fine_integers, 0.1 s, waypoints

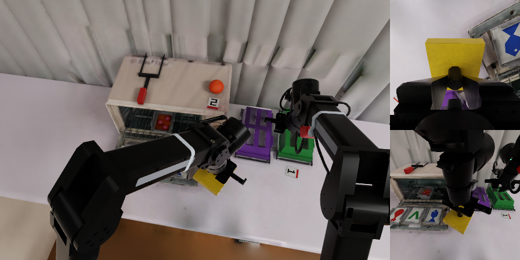R 526 -233 93, 36 -4 -93, 8 100 -1, 31. L 351 -19 116, 25 -8 -96, 49 87 5, 22. Camera 47 -2 793, 53 8 -84, 14 -99 0
52602,-23256,9265,1076,27731,-393,3056,35095,-1872,11578,7364,27803,-193,2194

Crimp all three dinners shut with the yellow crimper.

52361,-19245,9109,1035,27775,-209,3098,33651,710,14666,6405,28152,598,1192
